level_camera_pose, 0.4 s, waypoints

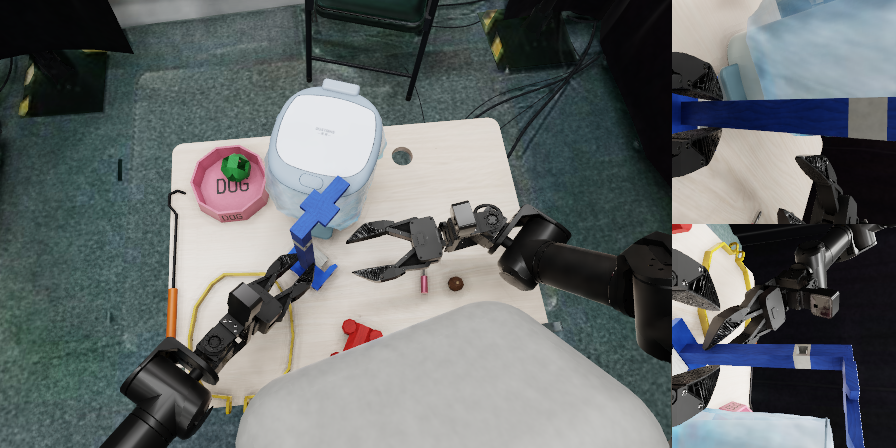R 33 782 193, -97 14 -18, -18 0 98, 56. L -64 846 197, 58 39 72, 78 1 -63, 26. Camera 914, 0 95 31, 100 0 0
R508696298403514482482500598056 L484712299558539572578501437026

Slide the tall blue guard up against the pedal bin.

L485711301536538585592500461000
